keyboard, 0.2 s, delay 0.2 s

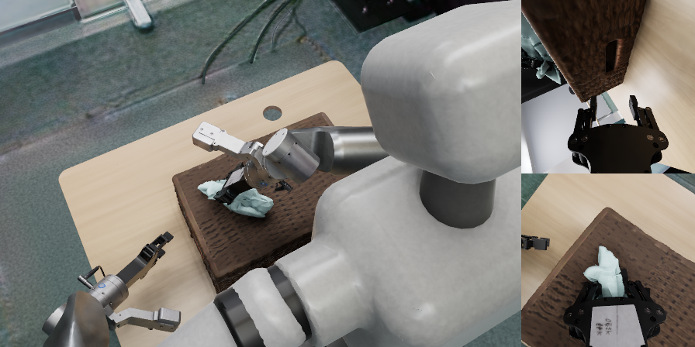R -93 948 565, -53 81 25, 44 1 90, 26. L -219 1016 468, 46 42 78, -42 88 -22, 48. Camera 1100, -1 84 54, 100 2 0

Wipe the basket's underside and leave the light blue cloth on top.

R> d23 f1 w11 x26
